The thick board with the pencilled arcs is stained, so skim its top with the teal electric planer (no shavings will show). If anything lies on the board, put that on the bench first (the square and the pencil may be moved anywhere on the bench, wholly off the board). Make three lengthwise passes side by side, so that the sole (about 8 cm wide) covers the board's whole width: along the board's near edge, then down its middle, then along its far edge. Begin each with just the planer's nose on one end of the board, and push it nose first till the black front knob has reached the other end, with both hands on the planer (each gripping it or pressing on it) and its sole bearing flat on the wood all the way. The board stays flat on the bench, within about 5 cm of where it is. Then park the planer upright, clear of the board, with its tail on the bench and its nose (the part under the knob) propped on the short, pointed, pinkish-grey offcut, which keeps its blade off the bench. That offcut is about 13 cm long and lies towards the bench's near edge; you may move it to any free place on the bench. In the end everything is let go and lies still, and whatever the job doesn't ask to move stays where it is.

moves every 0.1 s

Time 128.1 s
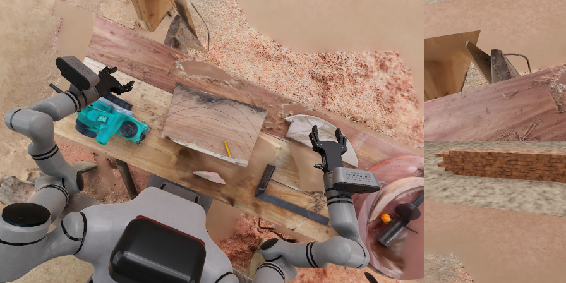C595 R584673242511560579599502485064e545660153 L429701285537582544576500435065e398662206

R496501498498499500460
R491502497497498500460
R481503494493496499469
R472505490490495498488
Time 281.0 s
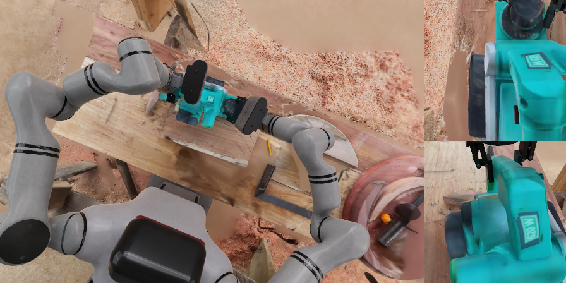C595 R516698259448581528547500588045e568627185 L477689272509600497471500404034e421620259

R516500499 L513499497
R516499499 L513499497
R516499498 L512499497500500498500
R516500498 L512499497
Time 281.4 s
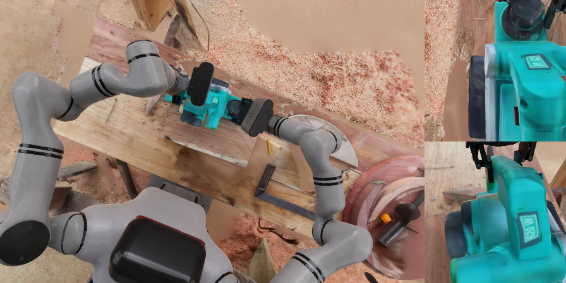C595 R519698258448581528547500588046e569627184 L480689270510599497471500404034e424620259

R516500499 L512498497
R516500499 L513498497
R516500499 L513498497
R516500499 L513499497
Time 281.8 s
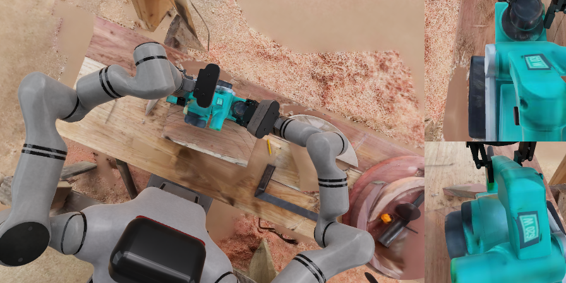C595 R523698257448581528547500588046e570627182 L484689269510599497471500404034e427619259

R516500498 L513499497
R516499498 L513499496500500498500
R516500498 L514498496
R516500498 L513498496
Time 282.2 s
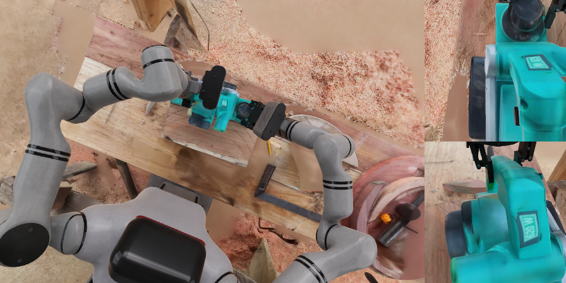C595 R527698256448581528547500588046e571626181 L488689268510599497471500404034e430619258

R516500499 L513499496
R516500499 L513499497
R516500499e502503495 L514499496499501498500
R517500498e502503494 L514498496
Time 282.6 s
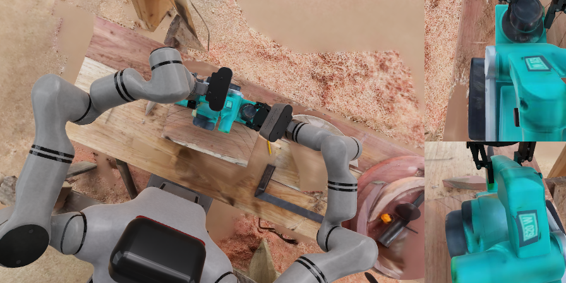C595 R531698255448581527547501588046e572626180 L492689267511599496471500404034e433619257

R515500499 L513498496
R515500499 L513498496
R516500498 L514498496
R516500498 L514499496
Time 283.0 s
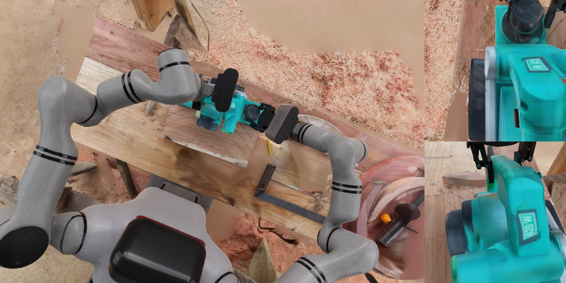C595 R534698254448581528547500588046e572626179 L495689266511599496471499404034e436618256

R516500498 L514499495
R516500498 L514498495
R516500498 L514498495500500498500
R516501498 L514498495
